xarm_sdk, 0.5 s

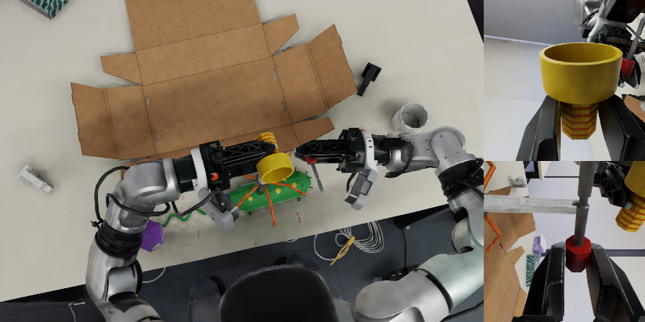R 266 -103 219, 21 98 0, 1 0 100, 14. L 258 -45 287, 3 -100 -4, -18 3 -98, 26. Camera 76 37 933, 27 -6 -96, -23 -97 0
right.set_servo_cartesian([266.2, -103.4, 219.5, 90.1, -0.6, 167.8])
right.set_gripper_position(143)
left.set_servo_cartesian([258.1, -44.6, 286.5, -92.4, -10.2, -177.7])
left.set_gripper_position(270)

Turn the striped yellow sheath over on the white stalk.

right.set_servo_cartesian([266.3, -103.4, 219.4, 90.1, -0.6, 167.8])
right.set_gripper_position(0)
left.set_servo_cartesian([257.0, -43.8, 287.1, -93.5, 56.6, -181.1])
left.set_gripper_position(0)
